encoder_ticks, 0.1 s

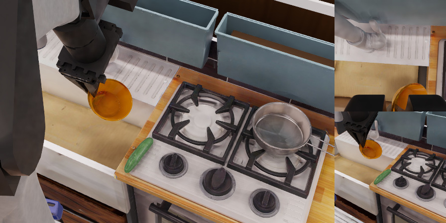R joints 23 96 67 -40 4 19, 311 138 68, 35 8 -93, 7 -100 -6, 5. Camera -44 -174 613, 54 26 -80, 43 -90 0
2313,3144,2809,1596,2090,2268,5

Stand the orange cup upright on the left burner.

2269,3130,2824,1539,2133,2092,0
